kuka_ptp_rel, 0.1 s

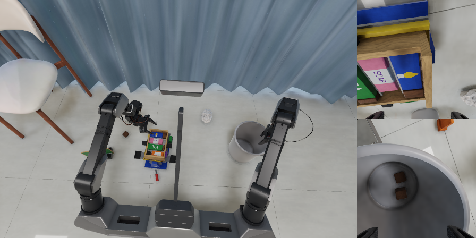R joints -32 126 -95 41 28 83, 336 -491 286, -9 26 -96, -90 39 19, 65. L joints -8 135 -91 7 -37 -88, 397 158 214, -3 -66 -75, 99 -14 8, 64. Camera -122 -13 1284, 49 1 -87, 6 -100 2

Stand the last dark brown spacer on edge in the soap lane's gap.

R: GRIP(65.5)
L: PTP_REL {A1 0.40, A2 0.08, A3 -0.05, A4 0.12, A5 1.04, A6 0.50}
L: GRIP(64.8)
